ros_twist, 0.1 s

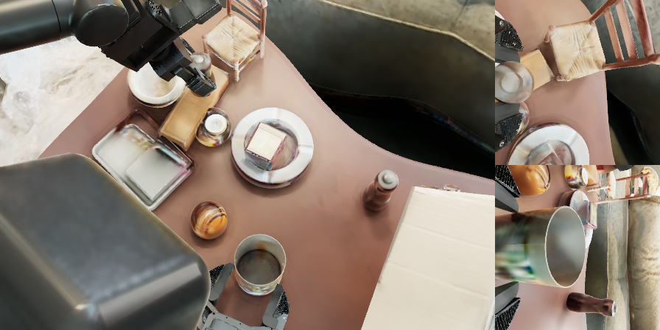R 259 -44 54, 94 8 -34, 9 -100 0, 81. L 522 218 123, 36 -21 -91, -51 -86 0, 42. Camera 86 -119 1135, 30 16 -94, 48 -88 0

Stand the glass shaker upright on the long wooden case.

right_twist: {linear: {x: 0.000, y: 0.000, z: 0.000}, angular: {x: 0.00, y: 0.00, z: 0.00}}
right_gripper: {position: 0.065}
left_twist: {linear: {x: 0.027, y: 0.018, z: -0.006}, angular: {x: 0.00, y: 0.00, z: 0.00}}
left_gripper: {position: 0.026}
